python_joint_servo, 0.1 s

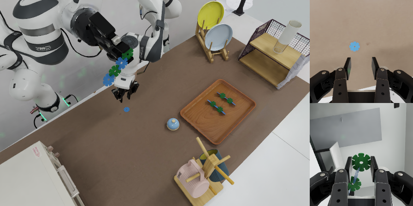R joints 51 -28 -21 -116 -107 149 15, 566 -200 636, 100 6 6, -5 -16 99, 32. L joints -44 13 -19 -112 -6 131 -47, 329 -114 117, -7 -18 -98, -11 -98 19, 42. Camera 877 -376 957, -42 36 -83, 65 76 -1
right.servo_j([0.896, -0.489, -0.363, -2.025, -1.875, 2.595, 0.268])
right.gripper.move(0.032)
left.servo_j([-0.769, 0.219, -0.336, -1.959, -0.100, 2.288, -0.812])
left.gripper.move(0.042)

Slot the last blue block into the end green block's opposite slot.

right.servo_j([0.918, -0.509, -0.380, -2.040, -1.883, 2.581, 0.562])
right.gripper.move(0.000)
left.servo_j([-0.842, 0.323, -0.324, -1.900, 0.129, 2.223, -0.875])
left.gripper.move(0.041)
